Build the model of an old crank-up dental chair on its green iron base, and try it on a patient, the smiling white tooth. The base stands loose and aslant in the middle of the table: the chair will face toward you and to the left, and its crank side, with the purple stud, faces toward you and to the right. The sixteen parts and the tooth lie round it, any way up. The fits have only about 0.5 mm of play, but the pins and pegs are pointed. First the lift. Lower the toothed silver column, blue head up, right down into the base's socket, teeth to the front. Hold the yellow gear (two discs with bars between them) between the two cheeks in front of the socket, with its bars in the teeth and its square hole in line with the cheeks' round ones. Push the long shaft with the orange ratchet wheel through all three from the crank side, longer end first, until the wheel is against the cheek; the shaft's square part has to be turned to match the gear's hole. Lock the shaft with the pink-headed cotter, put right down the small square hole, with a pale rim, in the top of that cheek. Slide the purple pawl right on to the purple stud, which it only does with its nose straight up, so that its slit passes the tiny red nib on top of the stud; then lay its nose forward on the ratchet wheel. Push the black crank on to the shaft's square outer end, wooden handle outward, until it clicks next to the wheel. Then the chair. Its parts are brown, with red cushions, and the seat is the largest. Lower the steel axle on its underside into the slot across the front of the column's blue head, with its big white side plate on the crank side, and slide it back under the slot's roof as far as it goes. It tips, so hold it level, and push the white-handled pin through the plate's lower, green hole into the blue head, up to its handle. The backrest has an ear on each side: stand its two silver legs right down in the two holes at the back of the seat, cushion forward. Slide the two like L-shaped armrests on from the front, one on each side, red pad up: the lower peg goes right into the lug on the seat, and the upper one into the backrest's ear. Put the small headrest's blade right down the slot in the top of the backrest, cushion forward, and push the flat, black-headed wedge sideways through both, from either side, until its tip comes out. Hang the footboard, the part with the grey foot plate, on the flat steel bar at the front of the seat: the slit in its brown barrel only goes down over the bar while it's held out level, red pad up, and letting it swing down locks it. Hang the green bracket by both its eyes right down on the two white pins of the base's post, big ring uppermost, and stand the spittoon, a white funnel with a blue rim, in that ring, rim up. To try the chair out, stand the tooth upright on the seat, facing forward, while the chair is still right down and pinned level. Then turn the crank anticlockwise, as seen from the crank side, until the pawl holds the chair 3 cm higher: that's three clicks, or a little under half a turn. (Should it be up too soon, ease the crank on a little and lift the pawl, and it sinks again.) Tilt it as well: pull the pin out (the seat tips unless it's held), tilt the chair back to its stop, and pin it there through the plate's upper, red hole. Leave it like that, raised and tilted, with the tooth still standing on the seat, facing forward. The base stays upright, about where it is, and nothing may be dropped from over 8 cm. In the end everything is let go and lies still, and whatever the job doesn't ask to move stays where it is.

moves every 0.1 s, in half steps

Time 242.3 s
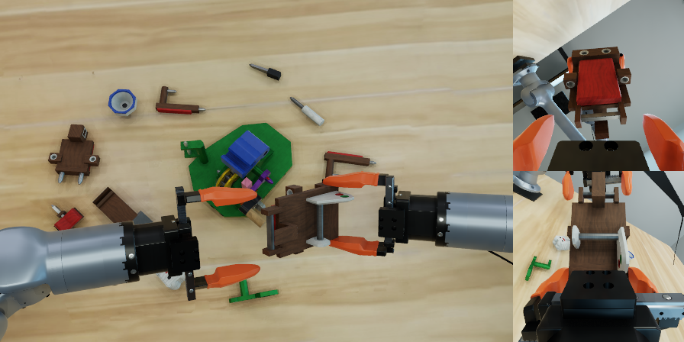C573 R520647281406533514504549413072 L500632270596521521506555417085

R484498498503494506490
R486498500501496504490
R488500498499496504490
R488496498501496504490
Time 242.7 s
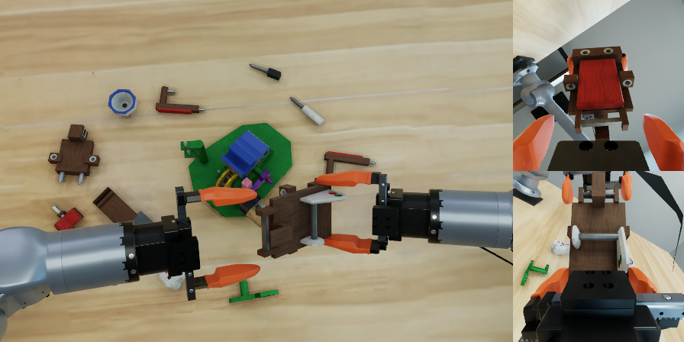C573 R518647282405529512505550414072 L500632270596521521506555417085

R488498498501496504490
R490498499
R490500497502498502490
R488496497504498502490
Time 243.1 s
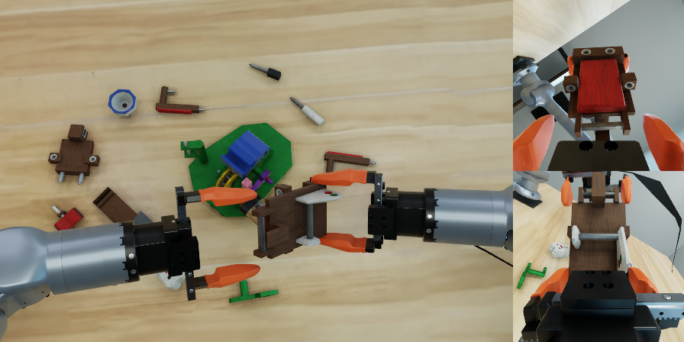C573 R516646282404527511504552414072 L500632270596521521506555417085

R488498498504496502490
R488498498
R488498498503498504490
R486496500503498504490
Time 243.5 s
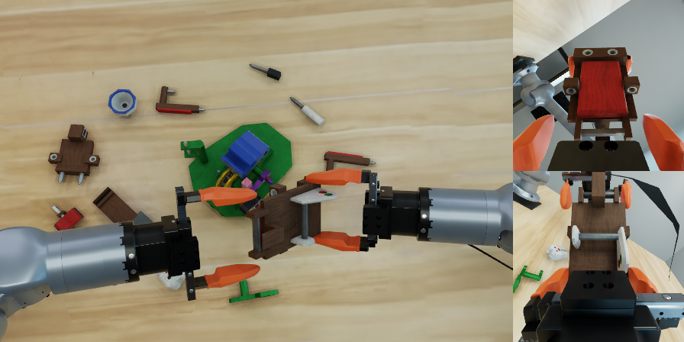C573 R514646282404524511504554416072 L500632270596521521506555417085

R488502498502496502490
R492496499
R496498498
R496498498
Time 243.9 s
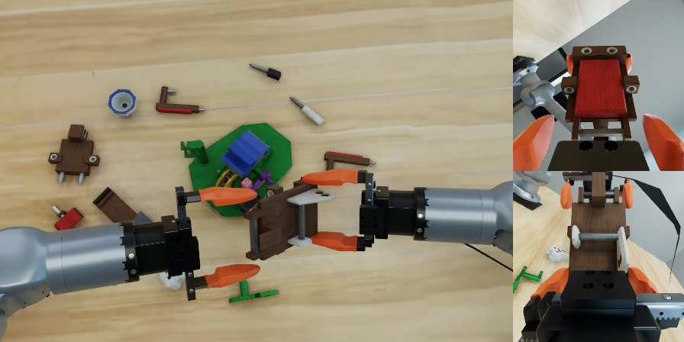C573 R513646282403523510505554416072 L500632270596521521506555417085

R496498499
hold
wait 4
L506500503498500498500
L511502505
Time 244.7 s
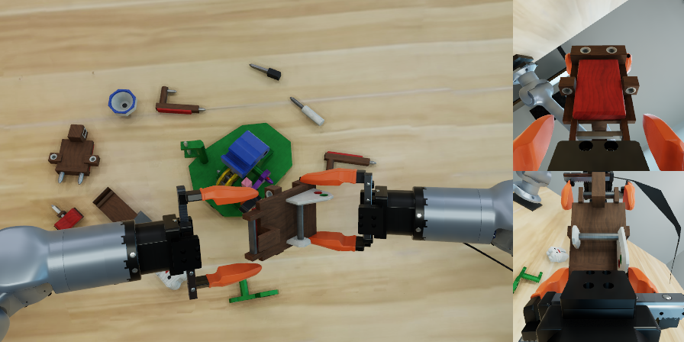C573 R513646282403523509505554416072 L501631270596520521507554416085

L511506505
L511504505
L508502503
L506500501
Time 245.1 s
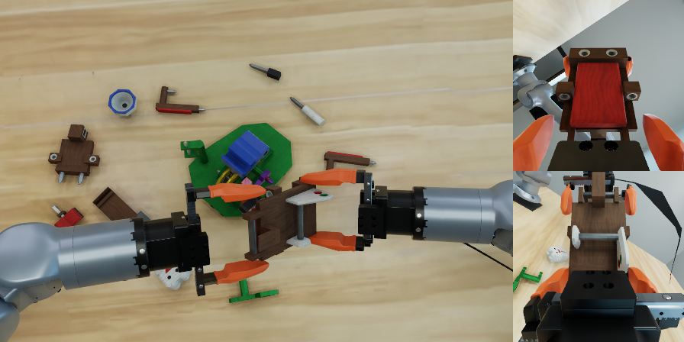C573 R513646282403523509505555416072 L503632271596520521507554416085

L508500501
L510502501
L510504501
L510502501
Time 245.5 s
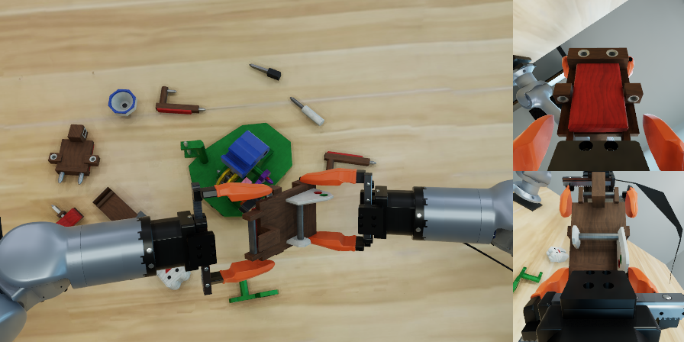C573 R513646282403523509505555416072 L504632271596520521507554416085

L506502501
L506502501
L508502503
L510502503
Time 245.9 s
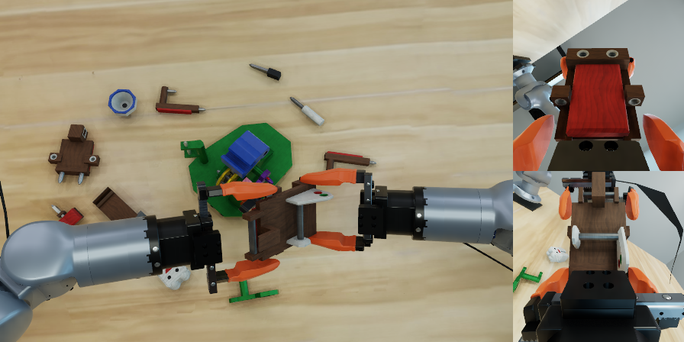C573 R513646282403523509505555416072 L506633272596520521507554416085

L510502501
L508502501
L506502501
L502502500498500500473
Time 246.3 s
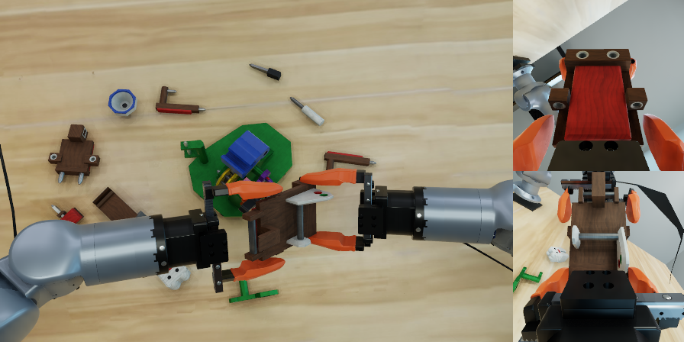C573 R513646282403523509505555416072 L507633272596520521507554416079

L500500500498500500473
L500500500500500500485
L500500500500500500487
L500500500500500500487
L500500500500500500487
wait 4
R500500500500500500514
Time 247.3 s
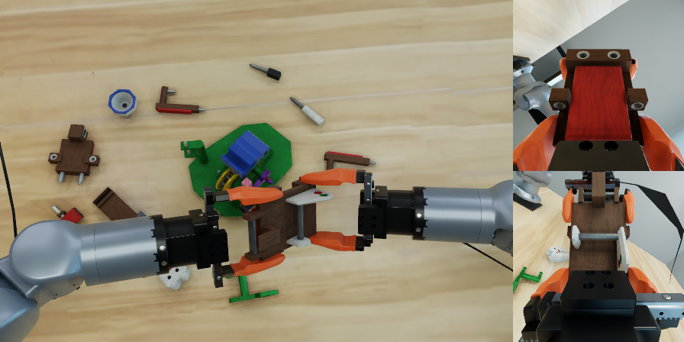C573 R513646282403523509505555416073 L507633272596520520507554416072

R500500500500500500513
R512498500500500500509
R524494499
R532492502
